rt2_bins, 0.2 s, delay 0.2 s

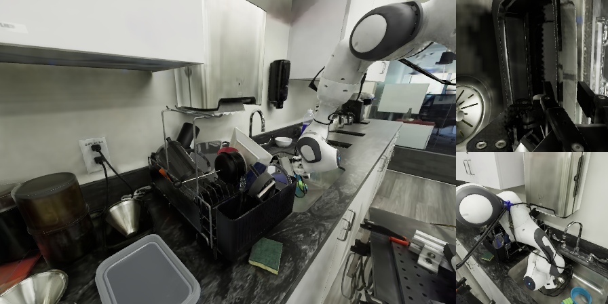R 622 -321 -11, 89 -11 -45, 43 -14 89, 32. Camera 305 480 402, 54 -77 -34, -82 -58 -1

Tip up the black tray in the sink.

0 130 127 129 127 127 128 163
